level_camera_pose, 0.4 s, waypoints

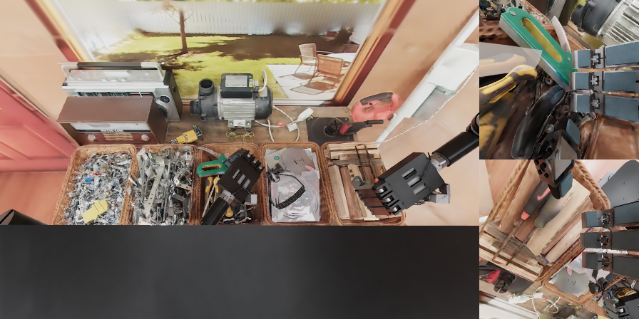R 452 695 231, 7 90 42, 100 -5 -6, 44, tips -113 -63 132, -110 -112 131, -86 -132 133, -63 -152 126. L 5 833 347, -40 87 31, 0 -33 94, 18, tips -112 74 123, -93 92 122, -70 111 123, -48 130 116. Base. Head 0 63. Camera 864, 1 89 45, 100 -1 0
R613674308507590542600495494044t500500500i500500500m500500500r500500500 L501708337460587531500467594018t500500500i500500500m500500500r500500500 B500500500 E500500

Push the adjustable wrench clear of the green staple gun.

R613674308506590543600496495044t500499499 L500709337460586531500467594018i501498499m501499499r501498499 B500500499 E500499
